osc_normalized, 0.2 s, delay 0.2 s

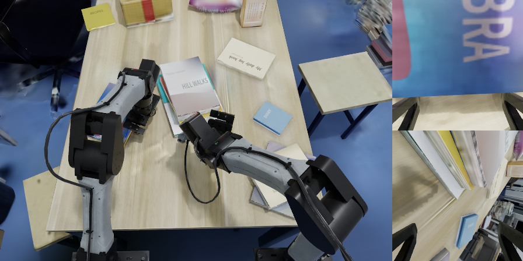R 366 -64 93, 71 -20 -68, 64 -21 74, 97. L 453 190 16, 10 19 -98, 94 -35 3, 98. Camera -35 9 842, 47 0 -88, -2 -100 -1

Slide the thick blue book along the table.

[-0.021, -0.082, -0.007, 0.077, 0.040, -0.134, -1.00, 0.075, 0.150, 0.006, 0.003, 0.001, 0.124, -1.00]
